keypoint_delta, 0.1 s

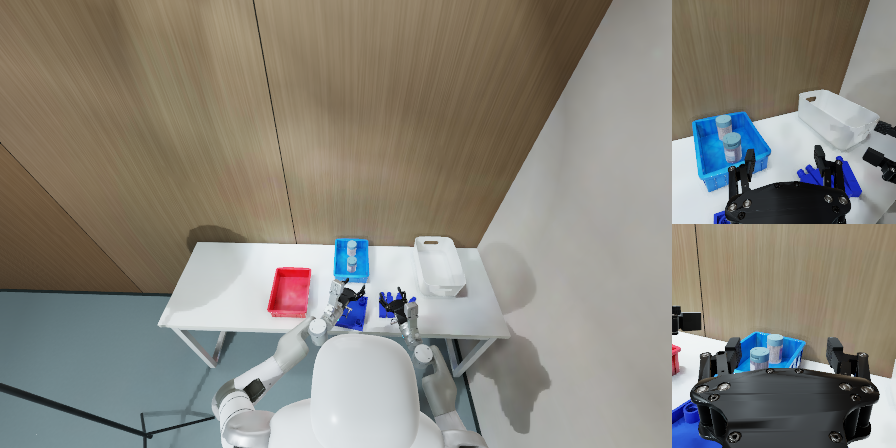R 209 1026 596, -29 -2 96, 95 -7 29, 71. L 67 1028 638, 53 12 84, 84 -13 -52, 71. Camera 1269, -1 72 69, 100 1 0

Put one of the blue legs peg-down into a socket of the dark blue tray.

L509513501496529500493535494
